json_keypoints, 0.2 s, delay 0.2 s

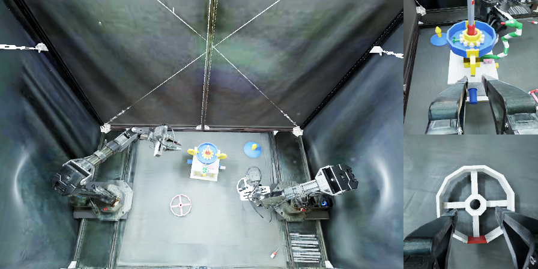R 59 -242 52, 49 9 -87, 19 -98 0, 47. L 210 122 249, -12 -92 -38, -99 13 2, 17. Camera -230 48 1236, 46 -3 -89, 0 -100 3
{"right": {"points": [0.2, -252.8, 155.7, 52.6, -209.0, 51.4, 65.1, -275.1, 51.7]}, "left": {"points": [225.3, 231.8, 294.6, 192.1, 124.2, 249.2, 228.5, 119.6, 248.4]}}

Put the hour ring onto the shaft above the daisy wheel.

{"right": {"points": [8.3, -252.1, 144.1, 60.6, -208.0, 39.7, 72.9, -275.5, 39.9]}, "left": {"points": [225.3, 231.8, 294.5, 192.2, 124.2, 249.1, 228.2, 119.6, 248.3]}}
